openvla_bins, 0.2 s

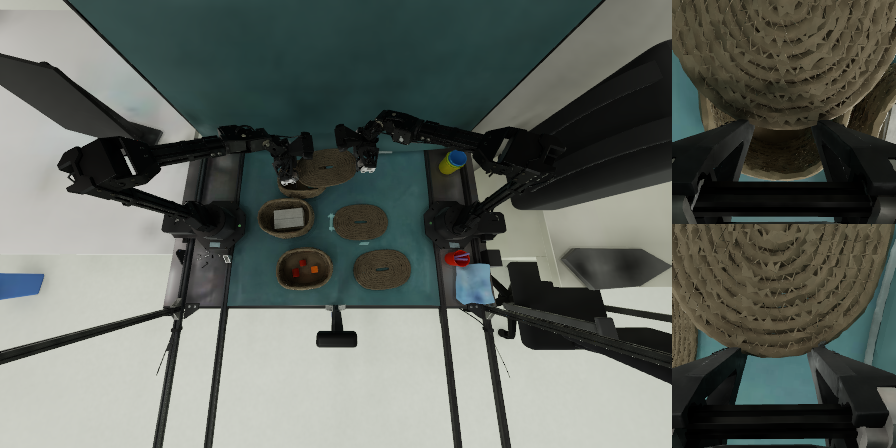R 81 -230 709, -24 25 94, -13 -97 23, 46. L -155 -197 712, 21 18 96, 14 97 -21, 45. Camera 786, 1 -21 -98

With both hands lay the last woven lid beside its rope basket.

151 129 129 128 132 129 170 151 126 127 128 125 131 171
